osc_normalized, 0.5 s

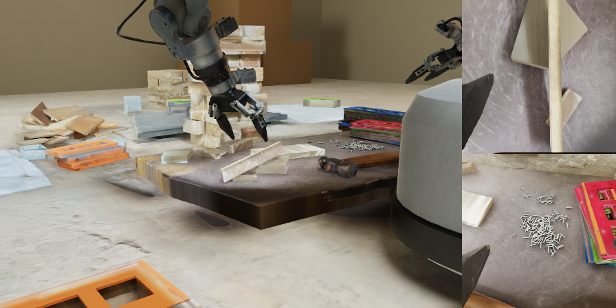R 292 -209 183, 79 12 -60, 16 -99 2, 101. L 375 229 77, -2 -50 -87, -99 -13 10, 99. Camera -371 772 260, 81 -54 -23, -55 -83 -1

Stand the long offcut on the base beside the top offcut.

[0.000, 0.000, 0.000, 0.000, 0.000, 0.000, -1.00, -0.011, 0.016, -0.012, -0.003, -0.005, 0.006, -0.96]
